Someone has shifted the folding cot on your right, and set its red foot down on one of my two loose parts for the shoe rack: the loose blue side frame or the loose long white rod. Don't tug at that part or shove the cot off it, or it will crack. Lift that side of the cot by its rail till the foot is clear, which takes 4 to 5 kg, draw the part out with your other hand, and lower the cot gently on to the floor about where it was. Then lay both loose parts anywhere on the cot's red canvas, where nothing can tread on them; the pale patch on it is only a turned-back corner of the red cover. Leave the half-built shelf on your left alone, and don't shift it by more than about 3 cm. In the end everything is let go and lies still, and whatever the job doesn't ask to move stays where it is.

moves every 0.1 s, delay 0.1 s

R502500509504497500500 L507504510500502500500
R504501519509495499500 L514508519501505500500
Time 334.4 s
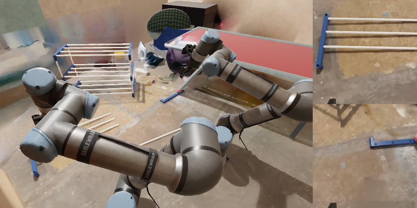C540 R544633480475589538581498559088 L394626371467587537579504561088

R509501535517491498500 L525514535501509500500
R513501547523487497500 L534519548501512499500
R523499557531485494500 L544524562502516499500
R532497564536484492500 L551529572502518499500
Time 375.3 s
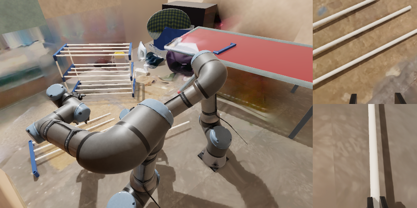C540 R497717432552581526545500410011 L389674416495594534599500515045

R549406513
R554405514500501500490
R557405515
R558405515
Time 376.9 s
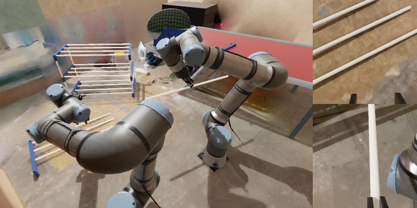C540 R550627447553581525542501409011 L389674416495594534599500515045

R584442543
R588456550500501500490
R590467554
R591479558
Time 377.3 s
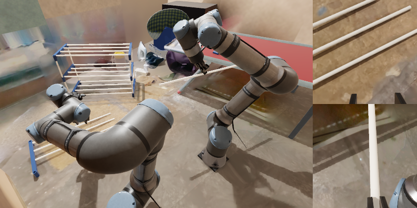C540 R569613457553581525542501409011 L389674416495594534599500515045

R592487561500501499490
R592494563
R593498564
R593500565
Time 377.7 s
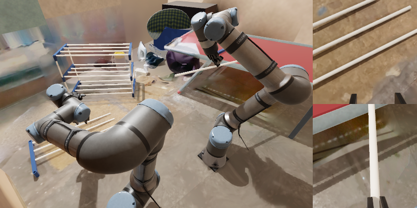C540 R591609472553582524541501409011 L389674416495594534599500515045

R594501565500501499490
R593501566
R594501566
R594502566
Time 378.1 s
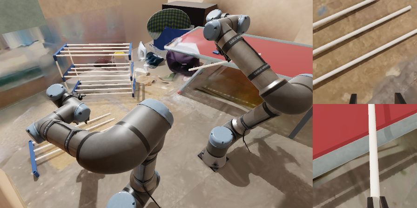C540 R612609487553582524541501409011 L389674416495594534599500515045

R594502566500501499490
R594503566
R594503566
R594502566
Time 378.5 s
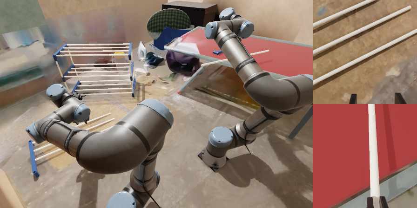C540 R634610503553581523540500408011 L389674416495594534599500515045

R593502566500501500490
R593503567
R593503567
R593503567
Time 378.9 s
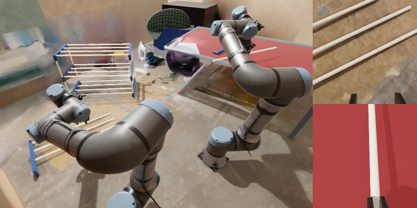C540 R656610519554581523539500408011 L389674416495594534599500515045

R593504567
R592504567
R592504567499501500490
R588510564
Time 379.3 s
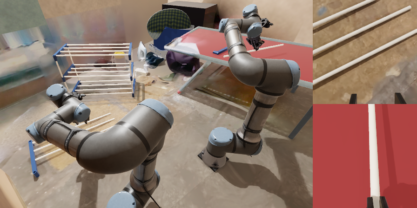C540 R678611535554581523539500408011 L389674416495594534599500515045

R583515561
R564527546
R545536532
R527537519
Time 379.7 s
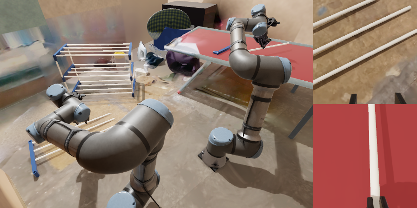C540 R697614549554581522538500408011 L389674416495594534599500515045

R515534510
R508525505
R504517503
R502510502
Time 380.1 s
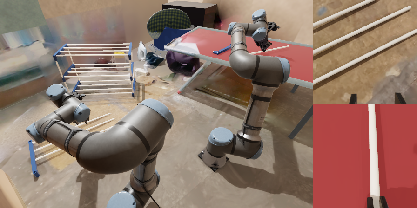C540 R702621552554581522538500407011 L389674416495594534599500515045

R501506501
R501504501
R500503501
R500502500
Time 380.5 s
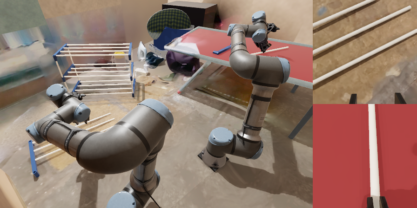C540 R702623553554581522538500407011 L389674416495594534599500515045

hold
hold
hold
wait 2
R500499500501500500534
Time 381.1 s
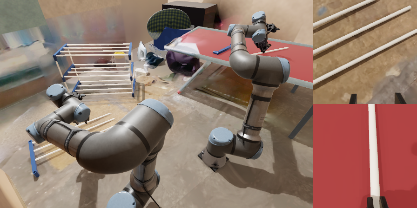C540 R702623553554582522538500408011 L389674416495594534599500515045

R500499500501500500534
R500498500501500500534
R500497500500500500534
R498486497500500500521
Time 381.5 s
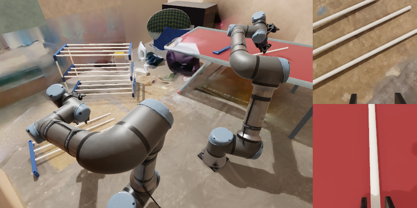C540 R702624553554581522538500408031 L389674416495594534599500515045

R497477495500500500506
R491460488
R486447482
R473444466
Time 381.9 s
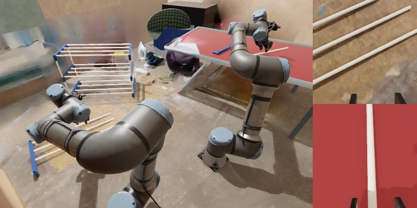C540 R702619551554582522538500408045 L389674416495594534599500515045

R461445451
R455453442
R451460437
R456470443
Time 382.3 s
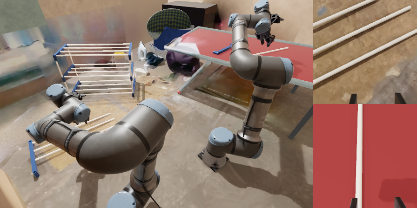C540 R694605541554581522538500408045 L389674416495594534599500515045

R461476449
R473485464
R483491477
R490496488
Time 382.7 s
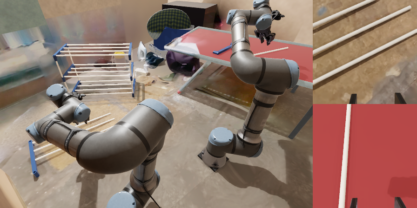C540 R685599529554581522538500408045 L389674416495594534599500515045

R495498494
R497500498
hold
hold
